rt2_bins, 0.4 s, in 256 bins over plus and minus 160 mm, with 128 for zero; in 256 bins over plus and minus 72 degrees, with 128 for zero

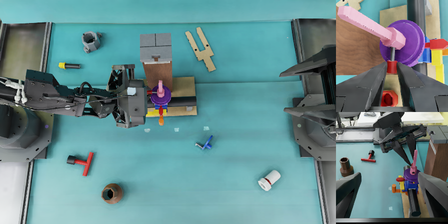R -1 -213 346, 1 99 -17, 100 -1 -1, 61. L 70 63 149, 34 -62 -70, -91 -2 -42, 10. Camera -158 -3 784, 26 2 -96, 0 -100 -2

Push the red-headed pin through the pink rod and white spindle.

0 128 128 128 128 128 128 26 129 127 129 128 128 130 255
